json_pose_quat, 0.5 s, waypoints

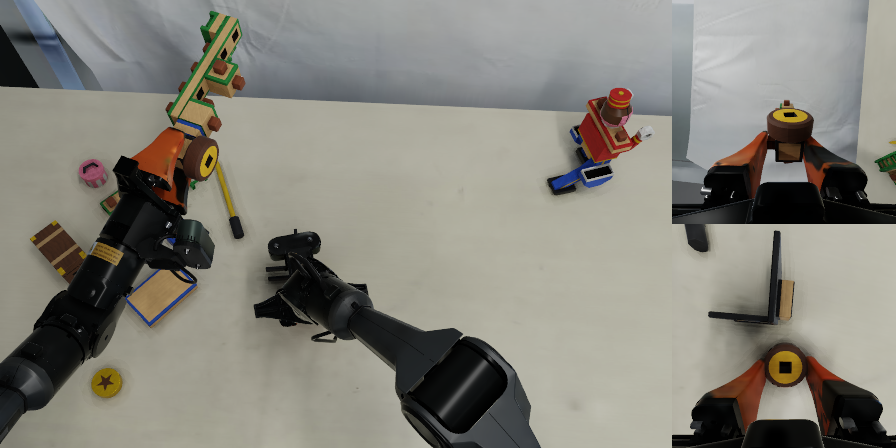R 341 12 17, 25 4 -97, 23 -97 2, 51. L 406 159 338, 94 -34 7, 6 -5 -100, 42. Camera -17 -42 989, 46 2 -89, 4 -100 0
{"right": {"position": [0.341, 0.012, 0.017], "rotation": [0.006, -0.985, -0.115, -0.130], "gripper": 0.051}, "left": {"position": [0.406, 0.159, 0.338], "rotation": [0.411, -0.396, 0.553, -0.606], "gripper": 0.042}}

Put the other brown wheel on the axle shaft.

{"right": {"position": [0.366, 0.008, 0.077], "rotation": [0.027, -0.970, -0.132, -0.202], "gripper": 0.010}, "left": {"position": [0.408, 0.165, 0.333], "rotation": [0.325, -0.495, 0.499, -0.632], "gripper": 0.000}}
